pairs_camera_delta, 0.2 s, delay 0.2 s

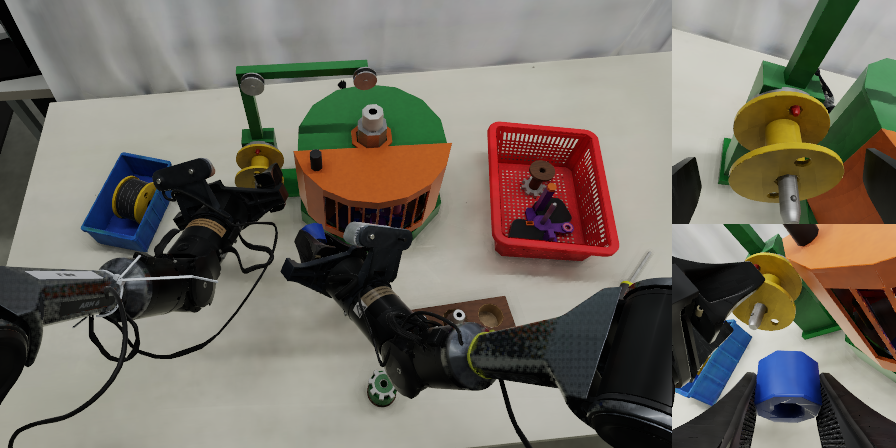R -28 24 666, -52 -51 68, 75 12 65, 30. L -127 -61 713, 19 -56 81, 91 -22 -36, 87. Camera 716, -2 -51 -86

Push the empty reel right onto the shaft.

R: position x=-81 y=-30 z=+38 rotation rx=-4.4 ry=+1.2 rz=+12.0 grip=-11 | L: position x=-49 y=-16 z=-69 rotation rx=+9.2 ry=+4.2 rz=+11.5 grip=+1
